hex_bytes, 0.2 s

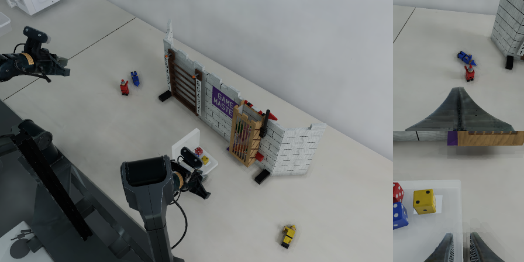R 6 991 580, 56 65 52, 68 0 -73, 17. L -407 721 816, 39 58 72, 88 1 -48, 0. Camera 1010, -1 79 61, 100 1 0

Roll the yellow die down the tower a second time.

7F97FA7D9800800800D15800800800800800800FFF
